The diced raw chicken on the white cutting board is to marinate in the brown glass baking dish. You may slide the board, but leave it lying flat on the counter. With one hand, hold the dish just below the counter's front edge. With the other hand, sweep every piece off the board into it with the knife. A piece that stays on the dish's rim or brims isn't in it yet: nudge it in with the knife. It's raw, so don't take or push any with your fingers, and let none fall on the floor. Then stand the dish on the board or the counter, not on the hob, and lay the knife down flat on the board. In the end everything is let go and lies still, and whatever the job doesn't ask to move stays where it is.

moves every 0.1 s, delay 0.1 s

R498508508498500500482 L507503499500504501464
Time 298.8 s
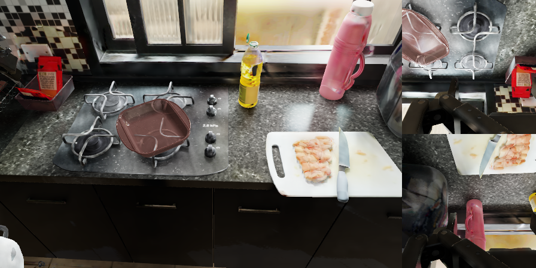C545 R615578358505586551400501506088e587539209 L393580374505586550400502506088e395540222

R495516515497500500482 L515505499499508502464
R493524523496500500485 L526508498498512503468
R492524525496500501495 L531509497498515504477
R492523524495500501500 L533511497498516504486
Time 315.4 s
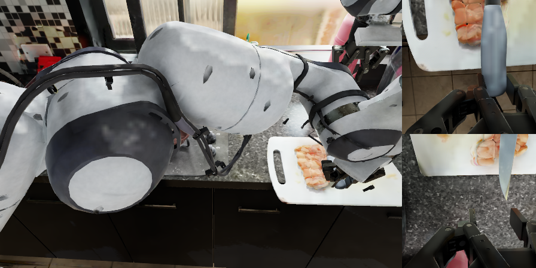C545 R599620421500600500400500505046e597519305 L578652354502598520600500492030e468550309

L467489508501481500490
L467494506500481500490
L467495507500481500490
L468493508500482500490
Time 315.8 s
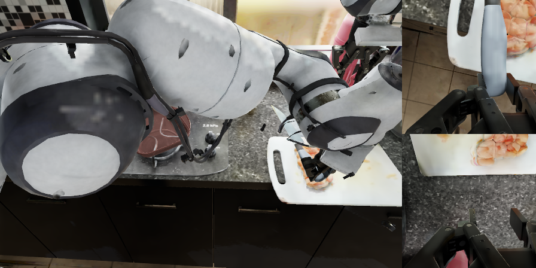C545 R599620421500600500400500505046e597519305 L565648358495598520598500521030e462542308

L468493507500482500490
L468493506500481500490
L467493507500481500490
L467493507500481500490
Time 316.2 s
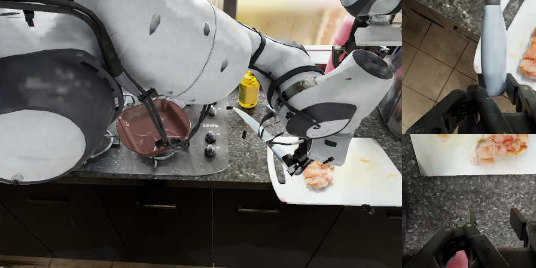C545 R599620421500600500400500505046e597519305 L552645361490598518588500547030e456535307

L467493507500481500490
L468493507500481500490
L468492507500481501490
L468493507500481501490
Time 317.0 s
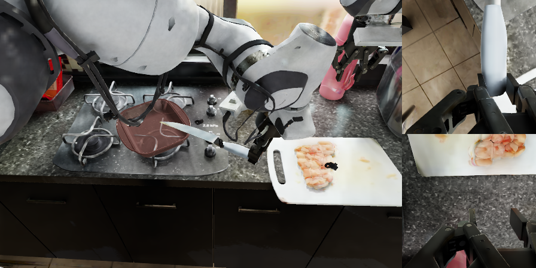C545 R597620421498600500400498506046e596519305 L526640368482598509550502587030e444526306

R471499490502501507500 L481495509496482501490
R470500489501501507500 L485496510494482502490
R470501489501501507500 L488496511493482502490
R470501490501501507500 L492497513493482502490
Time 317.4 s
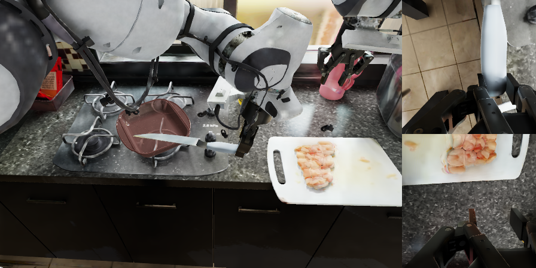C545 R584620417488599501401488507046e595517302 L518638372479598497524509597030e443526309

R470501490501501507500 L492498513493483501490
R470500490501501507500 L492497512492483501490
R471500490501501507500 L493498513492483500490
R471501489502501507500 L493498513492483500490
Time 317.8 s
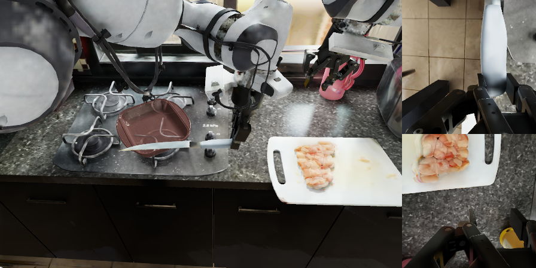C545 R572621413479598502403478509046e594516299 L514637378481596481499519598030e444529315

R470501490502501507500 L494498513493482499490
R470501490501501507500 L493497512492482499490
R470500490501500507500 L493497512492483498490
R471500490501501508500 L493497512492483498490
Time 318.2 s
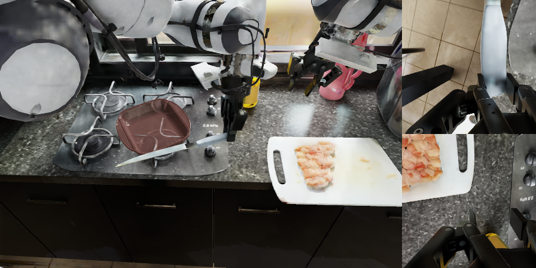C545 R559621410469595504405469509046e592515296 L511636383489594467474530592030e443532320

R471501490501501508500 L493498512493483497490
R471501490501501507500 L493497512493483497490
R471500491502501507500 L493498513493482497490
R470500490502501507500 L494498513494482496490
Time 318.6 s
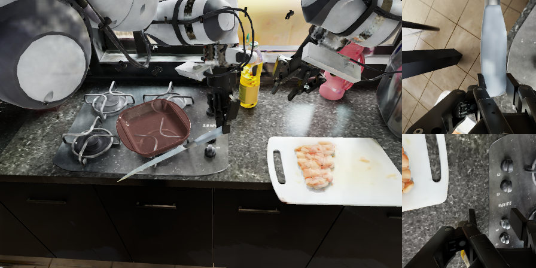C545 R547621406459591505409459510046e591515294 L508635388503590456454540579030e441534325

R471501489501501507500 L494498512494483495490
R471501490501501507500 L493498512494483495490
R471500491501501507500 L492497511494482495490
R471500490502502507500 L493497512495482494490
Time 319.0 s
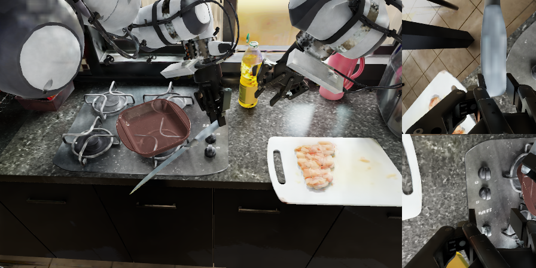C545 R534621402450586506414450510046e589514293 L505634394521585451438550561030e437533329

R471500490502501507500 L493497511496483494490
R471501490501501507500 L493497512496483494490
R472501491501501507500 L493497512496482494490
R471501492501501507500 L493497512497482493490
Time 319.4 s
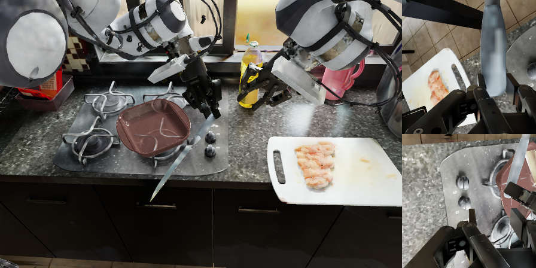C545 R522621398442581508420441511046e587514292 L502633399541579454430559540030e432531329

R473502491501502507500 L493498511497483493490
R483501495501501504500 L496499506498490496490
R488501497501501503500 L497499505499492497490
R487501496501501503500 L499498505499492497490
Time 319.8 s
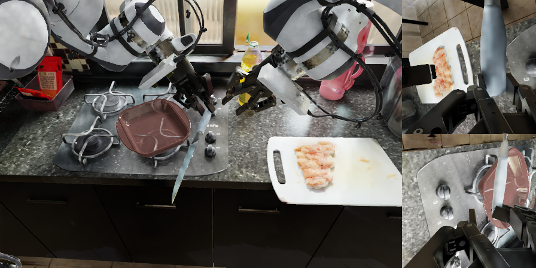C545 R512622396436576510425435511046e586515292 L500633403555574461429566524030e428529328

R485501496501501504500 L496498505499492496490
R488502496 L496499503499494497490
R494501498500500502500 L499499503499496499490
R495501499 L500500501499497499490
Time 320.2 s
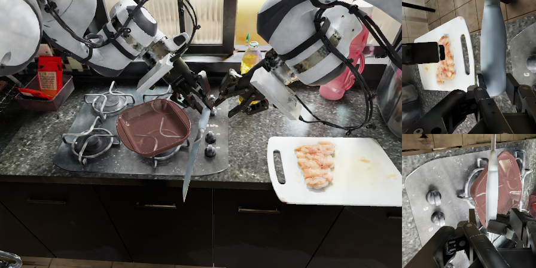C545 R507622394433573510428432511046e585515292 L499632406562571465430569516030e426528328

R494501499501501502500 L499499502
R493501498 L498499502500497499490
R493501498501501502500 L498499501500497499490
R494501498 L499499501499497499490
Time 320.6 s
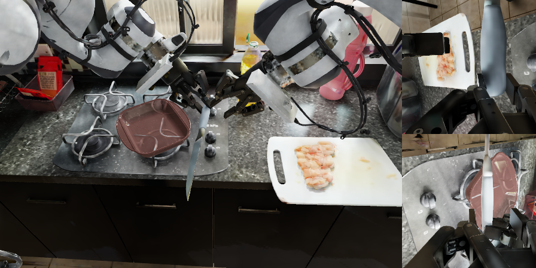C545 R504622393431571511430430511046e585515293 L498632406564570467430570514030e426528328

R496501499
hold
hold
hold
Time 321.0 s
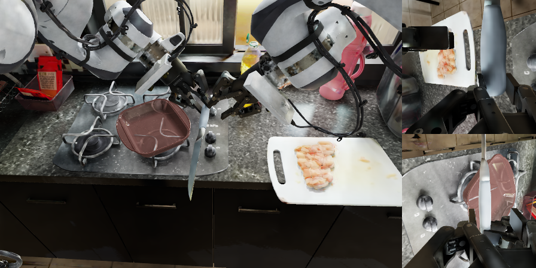C545 R502622393430571511430429511046e584515293 L498632406565569468430571512030e425527327

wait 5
R494507501
R488514502
R485517504
R487513504
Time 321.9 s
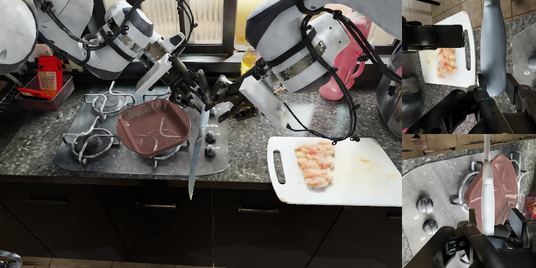C545 R500626393430571511430430512046e583516296 L498632407565569468430571512030e425527327

R491508503
R492507501
R494505502
R495504502
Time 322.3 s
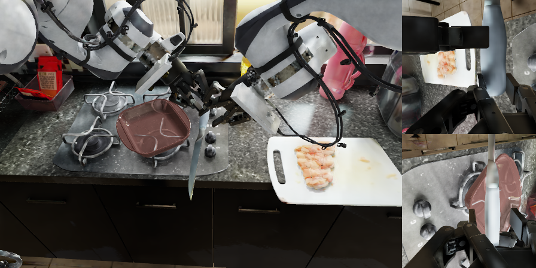C545 R496630394430571512430429512046e582518300 L498632407565569468430571512030e425527327

R495504502
R495505501
R494505501
R495503501
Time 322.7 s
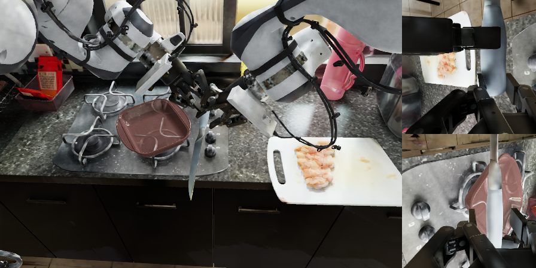C545 R494632394430571512430429512046e581519302 L498632407565569468430571512030e425527327

R497502501500501501460
R499500501500501501460
R500499501500500500460
R500499500500499500467
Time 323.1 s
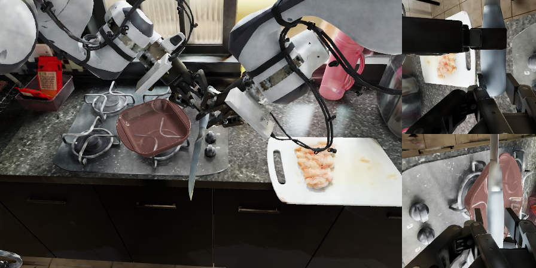C545 R494633394430570512431429512028e580520303 L498632407565569468430571512030e425527327

R500499500500500500477
R500500500500500500481
R500500500500500500481
R500500500500500500481
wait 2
L500501500500500500517
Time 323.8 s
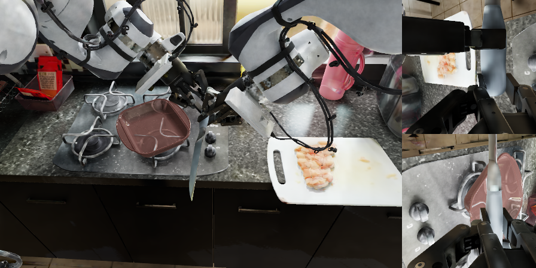C545 R494632394430570512431429512019e581520303 L498632407565569468430571512030e425527327

L500501500500500500517
L500501500500500500517
L500500500500500500510
L492492503
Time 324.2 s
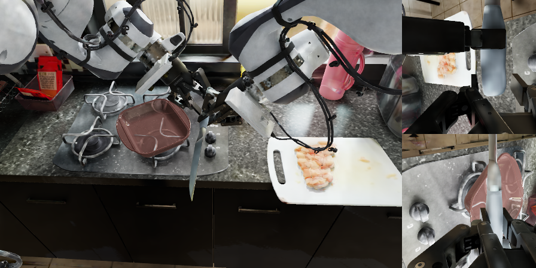C545 R494633394430571512431429512019e581520303 L498632407565569468430571512046e425527327

L484484507
R511500500 L476478511501501500500
R523500499 L474479511501502501500
R534499497 L474491513502506502494
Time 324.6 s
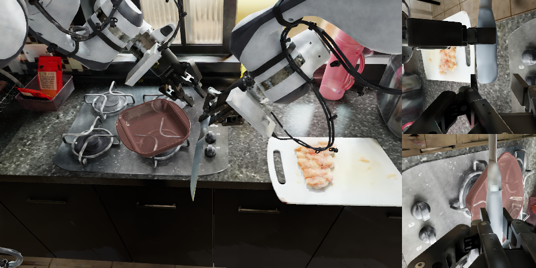C545 R496633395430571512430429512019e581519303 L491625410565569468431571513047e423527327

R535497496499500500490 L472499515503509502494
R533499498498503499490 L471506518504511503500
R533502499498505498490 L471508518505512503500
R534503501497507497490 L472507517505512503500
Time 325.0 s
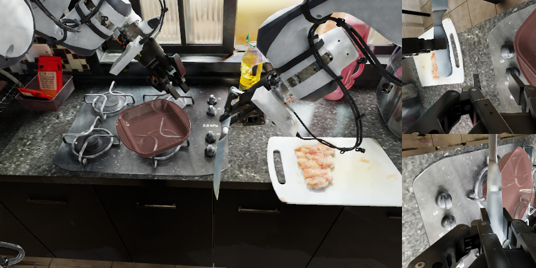C545 R510633395431572513430430515019e585517298 L480625416558573464431568526040e421529332

R534503503496509496490 L471508517505512503500
R534503505495510495490 L470509517505512503500
R532504505495511494490 L471508517505512503500
R533505505495511494490 L472508517505512503500
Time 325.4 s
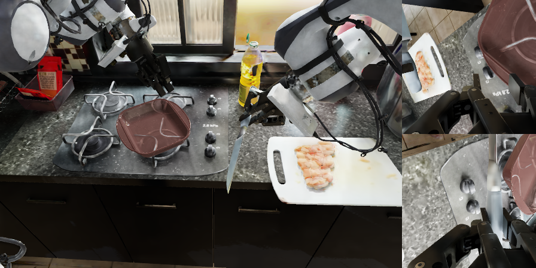C545 R524635397438576518429436529019e587516295 L467629423548578460435562543040e420535338

R533504505495511494490 L471508518505512503500
R534505505494511495490 L471508518504512503500
R534504506495512495490 L471508517504512503500
R533505506495512494490 L471508518505512503500
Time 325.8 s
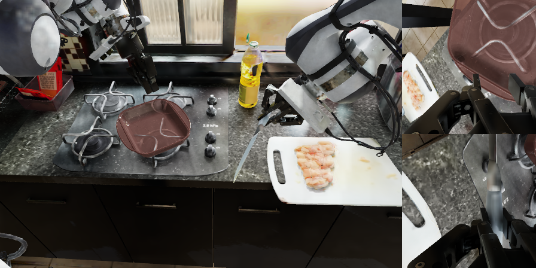C545 R538637399448582521431444545019e588515294 L455632430538583459441556558040e419541345

R533505505495511494490 L472508518505511503500
R533504505494511494490 L471508517505511503500
R534504506495512495490 L471509517505512503500
R520502502497507497490 L483506510503507502500
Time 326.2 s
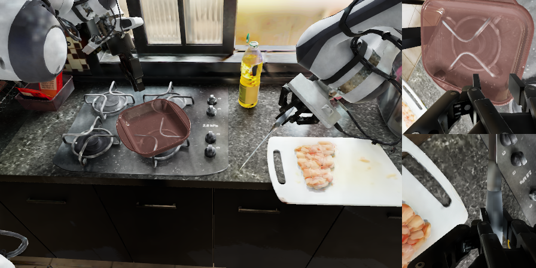C545 R552640402458588523436453561019e590515294 L443636437528587459450549572040e417547349

R516502501497505497490 L487507507502506502500
R518502502497507497490 L486510507503507501500
R523503504497507496490 L483512509504507502500
R512502502498504498490 L491507506502504501500
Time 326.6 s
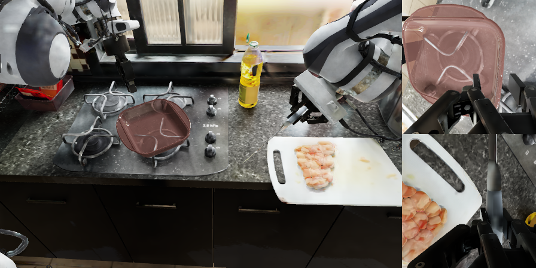C545 R560641403465591523440459569019e591515295 L436640441521589460457545578040e417550352

R508502501498503498490 L499504501
R509501502498504498490 L502505499
R512502502498504498490 L501508498
R509502502499503499490 L501507499
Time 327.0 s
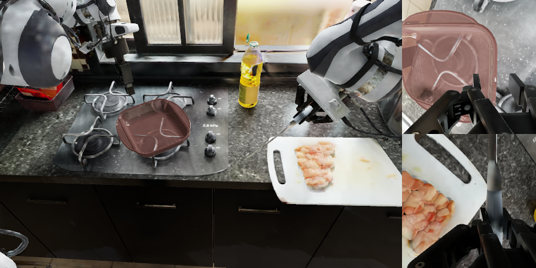C545 R565642404468592523443462573019e591515295 L435642441520590461459544580040e417551352

R507501502499502499490 L502505498
R507501502499503499490 L501504498
R508501502498503499490 L501504498
R507502501498502499490 L501504499
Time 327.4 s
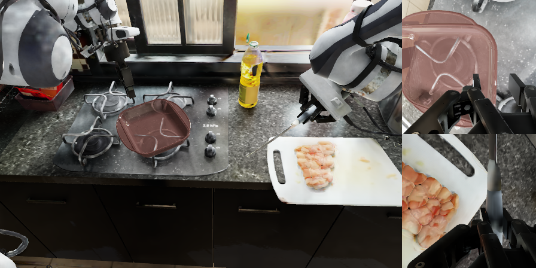C545 R568642405471593523445464576019e592515296 L435644440520590461459544580040e417551352

R504500501 L501502500
L501501500
hold
hold
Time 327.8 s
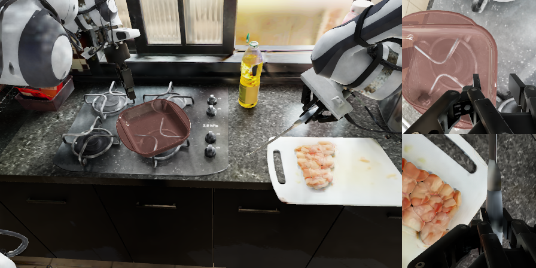C545 R569642405472593522446466577019e592515296 L436645440520590461459544580040e417551352

R511502501498504498490 L502510497
R521503503497508496490 L503521494
R531505506496510495490 L504530491
R533506507495511495490 L506530490
R535506508494512494490 L506525491
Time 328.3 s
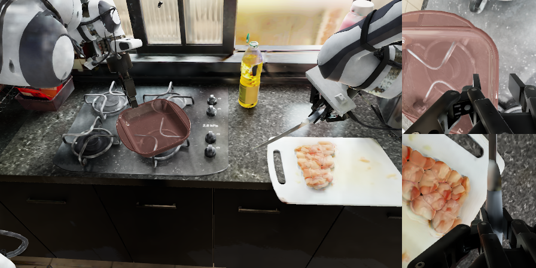C545 R578644407479596521454472584019e593516297 L437654437519590461459544580040e418551352

R535506508494512494490 L506522491
R533505508495512494490 L503511496
R534506507495511494490 L501503499
R535506507494511494490 L500498501501499500460
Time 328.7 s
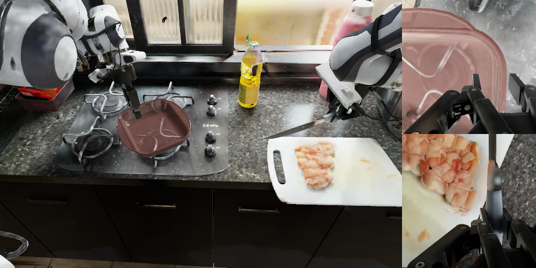C545 R593646409490598516468482593019e595518302 L438661434519590461459544580040e419551352

R534505507494512494490 L500499500500499500460
R534505508495512494490 L501500500500500500464
R533505507495512494490 L501500500500500500473
R533508507494512494490 L501500501500500500482
